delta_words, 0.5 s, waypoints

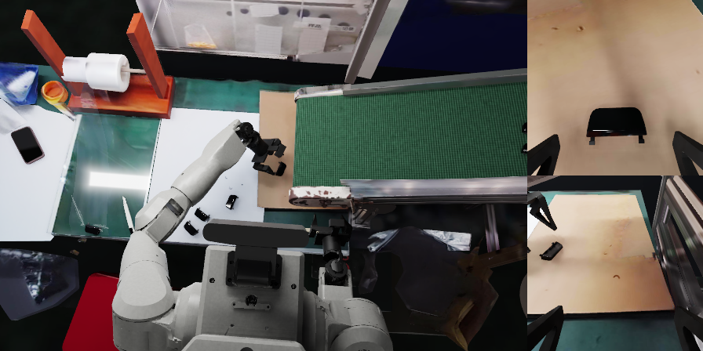R 244 1278 321, 3 39 92, 100 4 -4, 89. L 74 1371 560, 61 74 -28, -41 -1 -91, 88. Camera 1423, 2 94 35, 100 -2 0

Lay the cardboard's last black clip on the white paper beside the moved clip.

R right 2 near 2 L right 16 down 22 near 6 ccw 1 open 2
